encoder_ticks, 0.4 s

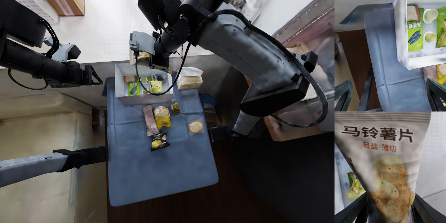R joints 47 124 129 -64 -1 -36, 363 -11 223, 34 39 -86, 94 -18 29, 56. L joints -24 93 92 -77 5 -18, 298 254 213, 16 -16 -97, -12 -98 15, 97. Camera 67 -6 569, 20 -9 -98, -16 -99 6
2579,3463,3518,1322,2036,1636,56,1776,3111,3096,1175,2103,1841,97

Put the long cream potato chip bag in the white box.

2564,3547,3477,1423,2009,1579,54,1776,3111,3096,1175,2103,1841,98
